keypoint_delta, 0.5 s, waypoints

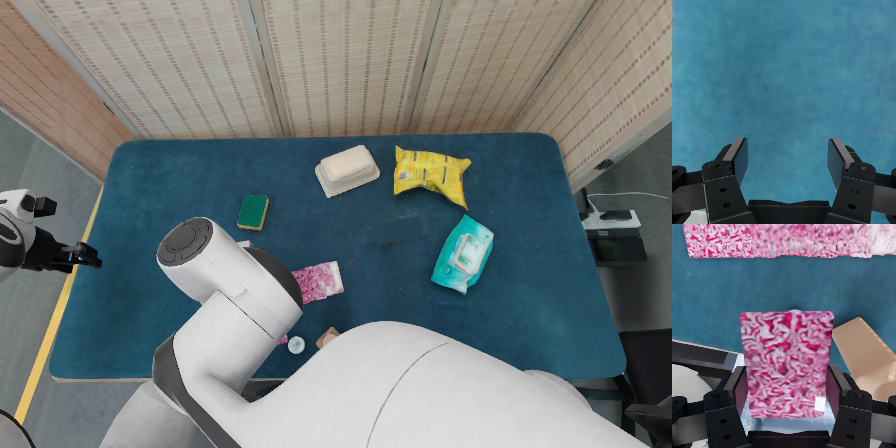R -156 663 57, 9 98 -20, 96 -3 26, 52. L -567 656 179, 0 100 -1, 99 0 15, 54. Camera 864, -3 93 38, 100 3 0

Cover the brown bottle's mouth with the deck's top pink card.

R563498455508499503489500498 L500500500500500500500500500
